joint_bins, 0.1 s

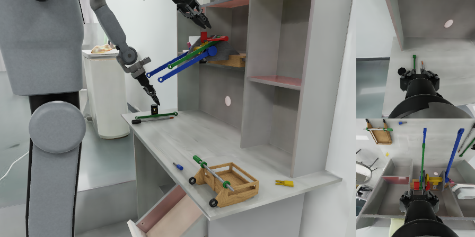R joints 67 71 -83 118 -13 -10 -70, 502 -19 453, 75 -1 -67, 1 100 -1, 37. L joints 125 34 -25 -93 -124 -2 6, 485 454 80, 50 -12 -86, -8 -99 10, 22. Camera 25 -881 410, 38 88 -28, 92 -40 0

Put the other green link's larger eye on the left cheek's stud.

128 128 128 128 128 128 128 92 134 129 124 132 128 128 129 52
